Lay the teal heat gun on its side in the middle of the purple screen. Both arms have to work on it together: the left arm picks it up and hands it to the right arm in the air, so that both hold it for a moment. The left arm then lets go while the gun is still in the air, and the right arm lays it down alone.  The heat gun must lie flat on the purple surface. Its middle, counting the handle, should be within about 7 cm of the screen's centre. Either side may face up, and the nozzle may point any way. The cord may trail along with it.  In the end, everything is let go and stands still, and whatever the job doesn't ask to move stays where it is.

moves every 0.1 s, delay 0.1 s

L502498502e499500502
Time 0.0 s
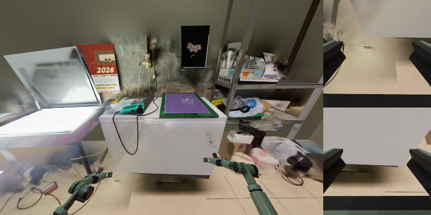C523 R599687413497567574600502502076e607645274 L381705395499570571600502499076e378646257 E500523

R498498501 L507489510501503500500e496499509
R498498501 L515480519501505498500e493498518
R499498501 L522471527502507497500e491496526
R498498501 L530462533502509496500e489494533
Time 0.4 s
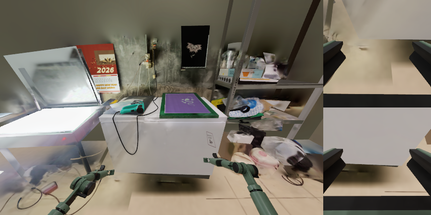C523 R599687413497567574600502502076e607645273 L388699401506570572600498494076e377645264 E500523

R498499501 L538455534502511495500e487492539
L545448533503514495500e486488543
L548442529503517496500e485485546
L552437524502519496500e485481549
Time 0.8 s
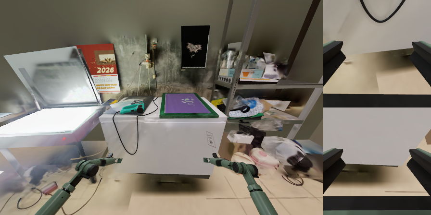C523 R599687413497567574600502502076e607645274 L407679414526566570596490474076e372640281 E500523

L555432518502520497500e484476551
L555430509503522498500e484473549
L552432499503523500500e485471546
L548434491503523501500e485468544
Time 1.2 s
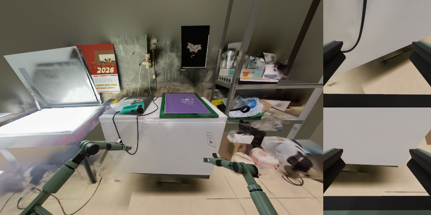C523 R599687413497567574600502502076e607645274 L431651418550563559582487444076e366630301 E500523

L543438484504523501500e486467539
L535444477504523503500e486467535
L528451474503521504500e488467531
L522459472502519504500e489469526
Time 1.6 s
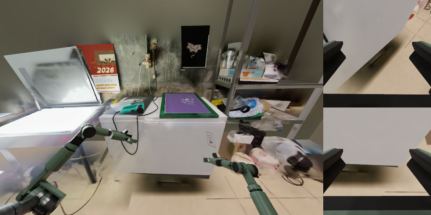C523 R599687413497567574600502502076e607645274 L448627408566562542559491420076e361617316 E500523

L516466473503517504500e490473521
L510474477503513503500e492479515
L505481483502510503500e493483511
L501490491501506503500e496489507
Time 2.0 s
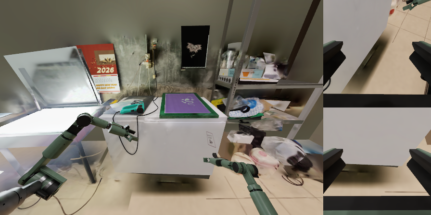C523 R599687413497567574600502502076e607645274 L454615398571564529542495409076e358608323 E500523

L499497497e498496502
hold
L498501500
L498501500
L498501500
hold
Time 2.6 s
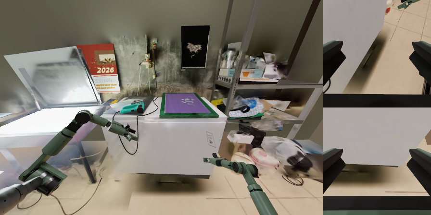C523 R599687413497567574600502502076e607645274 L454614397571564528540496408076e357606325 E500523

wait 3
R494496502500500501500e499499504
R475484510500498505500e496497514
R451468519499496510500e492493530
R429451524498494513500e487488543
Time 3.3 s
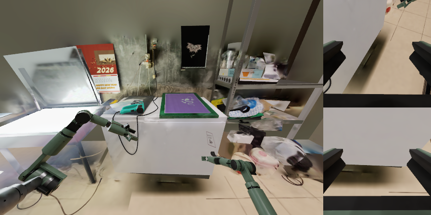C523 R589681416491568573599510504076e604642281 L454614397571565528540496408076e357606325 E500523

R413435523498492514500e484482553
R405422516497490515500e481476558
R403413506495488513500e479468562
R406408493494487510500e477460564
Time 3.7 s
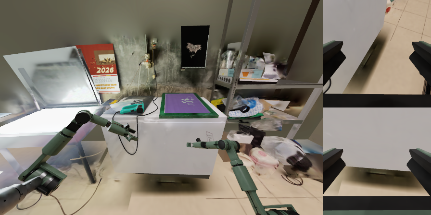C523 R549650423466567566594532515076e597633303 L454614397571565528540496408076e357606325 E500523

R415407482495487507500e477455560
R426410472494488504500e477449556
R441417465495489500500e479446551
R457427462496490497500e481447542
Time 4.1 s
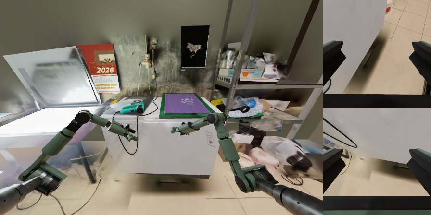C523 R517613412451570552587540527076e588613326 L454614397571565528540496408076e357606325 E500523

R471440463497493495500e483450534
R482453468498495495500e487457525
R490466476499497496500e491467517
R495481487499498497500e495480510
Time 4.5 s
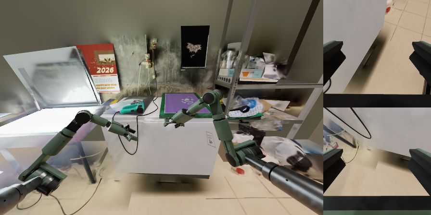C523 R509594399452575546587537532076e582597338 L454614397571565528540496408076e357606325 E500523

R498492496e498492504
hold
hold
hold
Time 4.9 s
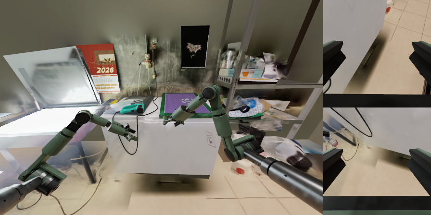C523 R508591397453576545588535533076e580593340 L454614397571565528540496408076e357606325 E500523

hold
R500494500 L500494500
R500488500 L500488500
R498487498 L500485501
R498487498e469494488 L500486500
R498487498e495488498 L500485500
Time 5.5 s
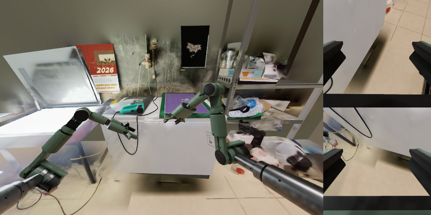C523 R508586397453576544588535533076e567591336 L454609397571565528540497408076e357603326 E500523

R500484500 L500484500
R500484500 L500484500
R500485500 L500485500
R500490500 L500490500
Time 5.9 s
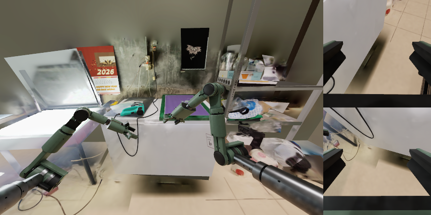C523 R508590397453576545588535533076e565596335 L454613398571565528539497408076e357607328 E500523

R500489500501501500500 L500489500
R499487499 L500486500
R500485500 L500484500501499499500
R500485500 L500485500
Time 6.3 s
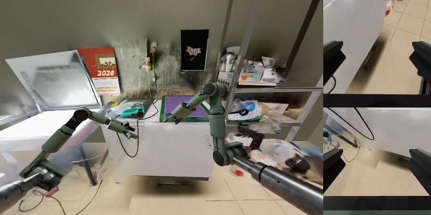C523 R511589397453576546588535532076e567595334 L457612397571565528539497408076e360606327 E500523

R500485499 L500485500
R500485500 L500485500
R500485500e506484503 L500485500
R500485500e506484503 L500484500
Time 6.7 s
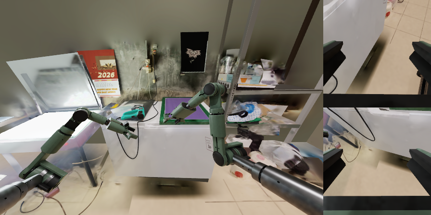C523 R510588399453576545588535533076e567595337 L456611399571564529541497409076e360606328 E500523

R501489500 L500489500
R500489500 L500489500
R500487500 L500487500
R500485500 L500484500
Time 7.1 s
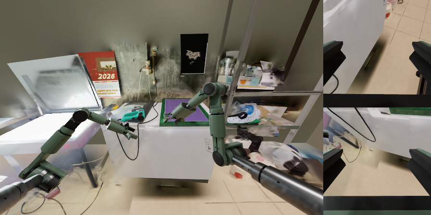C522 R508584396453576545588535532076e564591333 L454607396571564529540497409076e357602325 E500523

R500485500 L500485500
R500485500 L500485500
R500485500 L500484500
R500485500e506485503 L500484500
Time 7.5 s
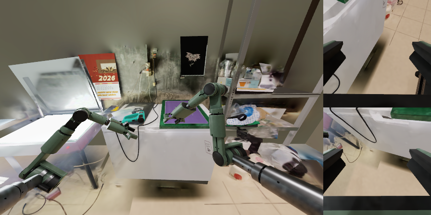C524 R508593399453576545588535533076e565599336 L453616398571564529541497409076e357611327 E500523

R500484500e507485503 L500485501
R501489500 L500490501
R500496500 L500495500
R499499500
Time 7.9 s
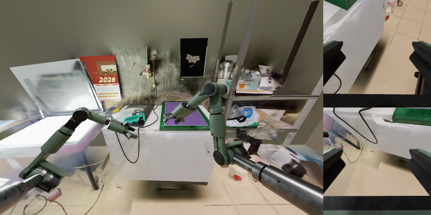C523 R514595393453576545587535534076e572602331 L460618392571564530542497409076e364613320 E500523

hold
hold
hold
hold
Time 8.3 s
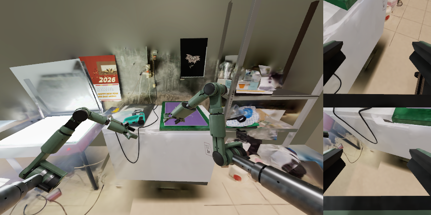C523 R514595393453576545587535534076e571602331 L460618392571564530542497409076e364613320 E500523

B505501499
B509503499
B514504500
B517506500
B518507500
B519507500
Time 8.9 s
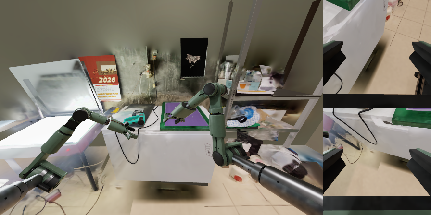C523 R510592397453576545588535534076e567599335 L456616396571564530541497409076e360611324 E500523

B519507500
B519507500
B519507500
B519507500
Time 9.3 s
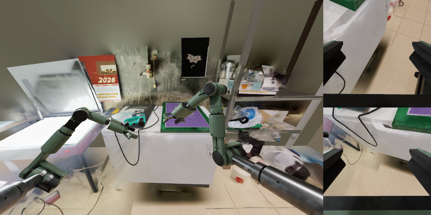C523 R511591394453576545588535533076e567598331 L457614394571564529540497409076e360610323 E500523

B519507500
B519506500
B518506500
B518506500
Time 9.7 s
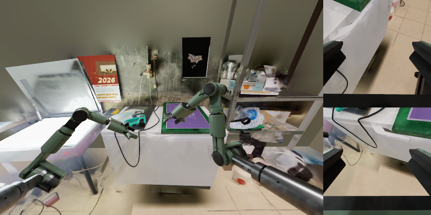C523 R511587394453576545588535533076e567594332 L457611394571564530541497409076e361606322 E500523

B518507500
B519507500
B519507500
B519507500
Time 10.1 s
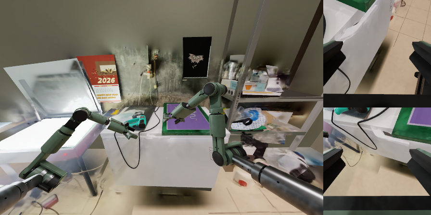C523 R511589396453576545588535533076e567596334 L457612396571564530541497409076e361607324 E500523

B519507500
B519507500
B519507500
B519507500
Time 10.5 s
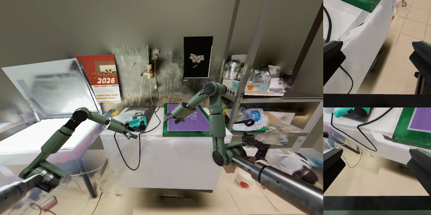C522 R510588399452576544587535535076e567594338 L455611398570564531543497410076e361606324 E500523

B518507500
B518507500
B518507500
B519507500
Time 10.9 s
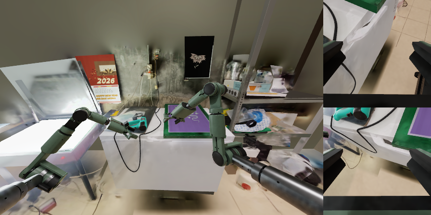C523 R508588398454576546588535532076e563595335 L454611399571564528539497408076e357607329 E500523

B519506500
B519506500
B519507500
B519507500
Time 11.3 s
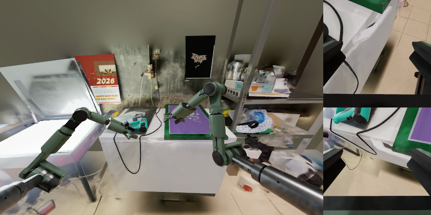C523 R510591396453576545587535534076e567598334 L456614396571564530542497409076e360609323 E500523

B519507500
B519507500
B519507500
B518507500
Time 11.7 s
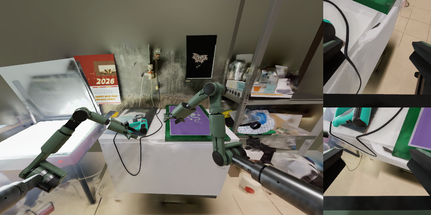C523 R513593395454576546588535532076e568600332 L459616396571564529540497408076e361612325 E500523

B518507500
B518507500
B519507500
B519507500
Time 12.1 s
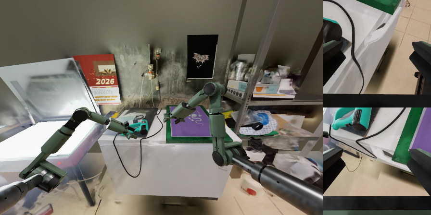C523 R512590397454576546588535532076e567596333 L457613397571564529539497408076e360608327 E500523

B519507500
B519506500
B519506500
B519506500
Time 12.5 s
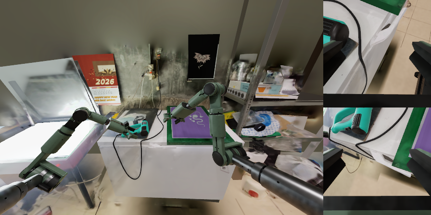C523 R510591401454576546588535532076e565597337 L456614401571564529540497408076e358609331 E500523

B519507500
B519507500
B519507500
B519507500
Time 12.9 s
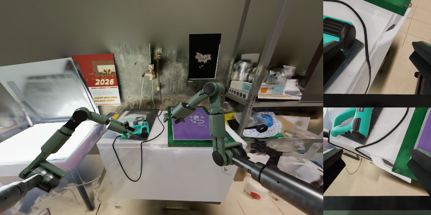C523 R511591396453576545588535533076e567598334 L456614396571564530541497409076e360610325 E500523

B518507500
B518507500
B518507500
B519507500
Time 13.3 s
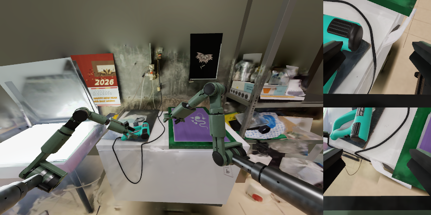C522 R512589396454576546588535532076e567596333 L458612397571564529539497408076e360607327 E500523

B519507500
B519507500
B519507500
B519507500
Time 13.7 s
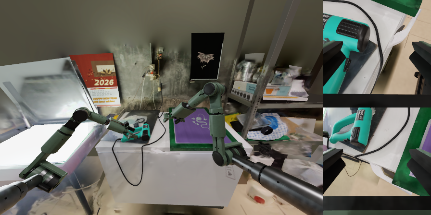C523 R508589394453576545587535534076e564595332 L453612393570564530542497409076e358607321 E500523

B519507500
B519507500
B519506500
B518506500
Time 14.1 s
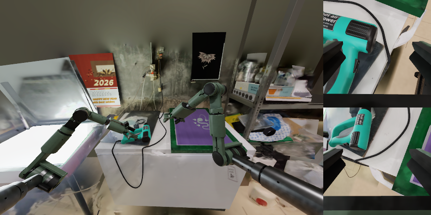C522 R512587397454576546588535532076e567594333 L457611397571564529540497408076e360606327 E500523

B518506500
B518507500
B519507500
B519507500
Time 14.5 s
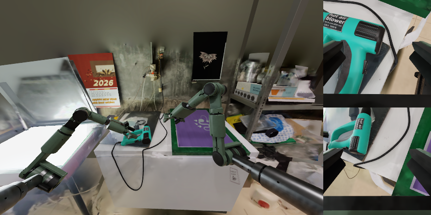C523 R513589395454576546588535532076e568596332 L459612395571564529540497408076e361607325 E500523

B519507500
B519507500
B519507500
B519507500
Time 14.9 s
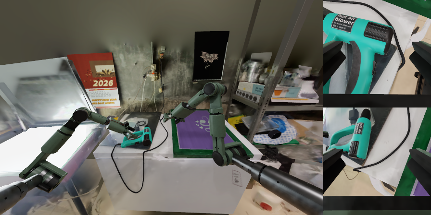C522 R513592399453576546588535532076e568599335 L458615399571564529540497408076e361611328 E500523

B519507500
B519507500
B514505500
B509504500
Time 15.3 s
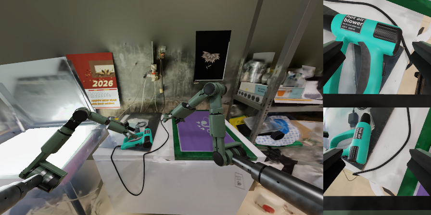C522 R509588398453576546588535532076e564595335 L454611399571564529540497408076e357606327 E500523

B505502500
hold
hold
hold
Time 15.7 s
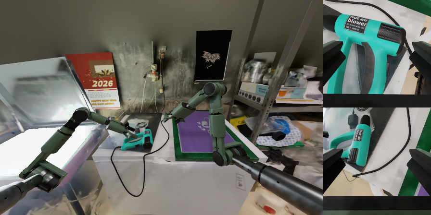C522 R509588397453576546588535532076e564595334 L454611398571564529540497408076e357607326 E500523

hold
L501506500
L501512500501500500500
L501514500502500500500
L501512500
L501512500501501500500
